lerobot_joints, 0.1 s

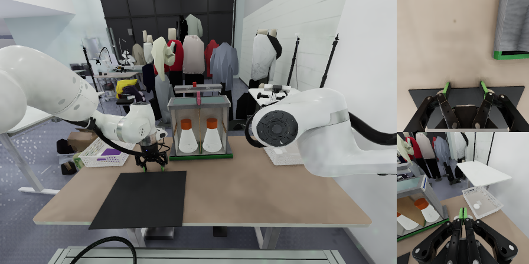R joints 22 -35 7 -153 -87 141 112, 483 -269 280, 90 -28 -34, -30 -96 0, 0. L joints -39 13 19 -124 -6 136 -17, 523 214 2, 0 0 -100, 3 -100 0, 76. Camera -102 -43 547, 88 4 -47, 3 -100 -4
{"right_j1.pos": 22.0, "right_j2.pos": -35.2, "right_j3.pos": 7.0, "right_j4.pos": -153.2, "right_j5.pos": -87.1, "right_j6.pos": 140.6, "right_j7.pos": 111.9, "right_grip.pos": 0, "left_j1.pos": -38.6, "left_j2.pos": 13.0, "left_j3.pos": 18.7, "left_j4.pos": -124.0, "left_j5.pos": -5.5, "left_j6.pos": 136.5, "left_j7.pos": -17.2, "left_grip.pos": 93}

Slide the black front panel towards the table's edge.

{"right_j1.pos": 22.0, "right_j2.pos": -35.2, "right_j3.pos": 7.0, "right_j4.pos": -153.2, "right_j5.pos": -87.1, "right_j6.pos": 140.6, "right_j7.pos": 111.9, "right_grip.pos": 0, "left_j1.pos": -39.3, "left_j2.pos": 10.9, "left_j3.pos": 18.7, "left_j4.pos": -126.9, "left_j5.pos": -4.4, "left_j6.pos": 137.4, "left_j7.pos": -18.6, "left_grip.pos": 93}
